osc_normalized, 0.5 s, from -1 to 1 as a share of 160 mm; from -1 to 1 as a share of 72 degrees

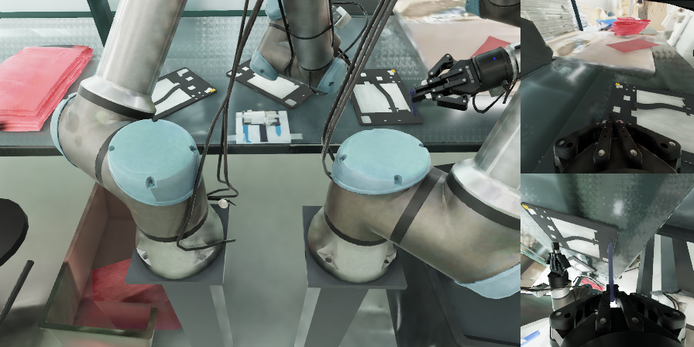R 316 -324 110, 7 88 -48, -94 -10 -34, 11. L 563 -238 20, 24 -69 -68, -95 -32 0, 0. Camera -334 1 562, 67 2 -74, 2 -100 0

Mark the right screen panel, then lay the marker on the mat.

[0.071, -0.325, 0.052, -0.302, -0.094, 0.089, 0.99, 0.000, 0.068, 0.174, 0.000, 0.000, 0.000, 0.99]
